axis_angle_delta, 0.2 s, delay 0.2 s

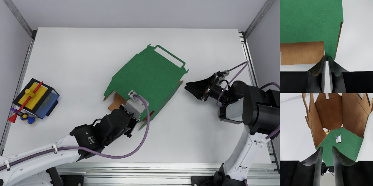R 391 -221 89, 58 81 -10, -22 3 -98, 21. L 228 12 126, 61 -55 -57, -68 -74 -1, 0. Camera 1 -7 860, 42 0 -91, 1 -100 0

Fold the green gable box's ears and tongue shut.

right position: 1.7 0.8 3.0; rotation: 0.27 -0.91 0.33 9.2; gripper: 2.2
left position: 1.2 -0.2 1.9; rotation: -0.63 -0.58 0.52 5.4
